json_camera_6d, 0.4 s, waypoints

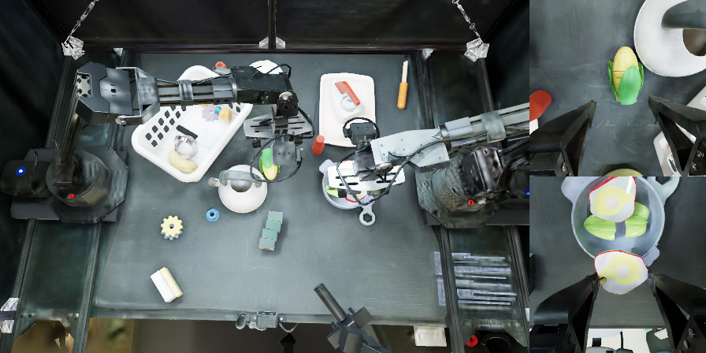R 206 36 839, 3 32 95, 100 -6 -1, 52. L 24 -69 918, -5 51 86, -99 9 -11, 58. Camera 925, -1 -32 -95
{"right": {"position": [0.206, 0.036, 0.839], "rotation": [-0.055, -0.945, 0.321, 0.998, -0.063, -0.013], "gripper": 0.052}, "left": {"position": [0.024, -0.069, 0.918], "rotation": [0.135, 0.858, -0.496, -0.990, 0.090, -0.112], "gripper": 0.058}}

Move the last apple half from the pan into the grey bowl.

{"right": {"position": [0.206, 0.038, 0.850], "rotation": [-0.102, -0.901, 0.421, 0.994, -0.111, 0.001], "gripper": 0.012}, "left": {"position": [0.024, -0.069, 0.918], "rotation": [0.134, 0.858, -0.496, -0.990, 0.091, -0.111], "gripper": 0.059}}
